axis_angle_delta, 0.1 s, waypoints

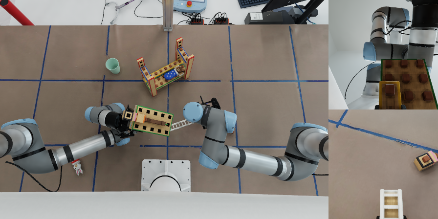R 348 -195 115, 12 -32 -94, -94 -33 -1, 32. L 262 103 324, -26 -86 43, 96 -21 16, 32. Camera 143 -10 1103, 24 2 -97, 1 -100 -2

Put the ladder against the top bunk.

right rotation: -0.77 0.38 -0.51 0.6; gripper: 0.0
left position: 0.8 0.2 0.7; rotation: -0.61 -0.10 0.79 6.9; gripper: 0.0
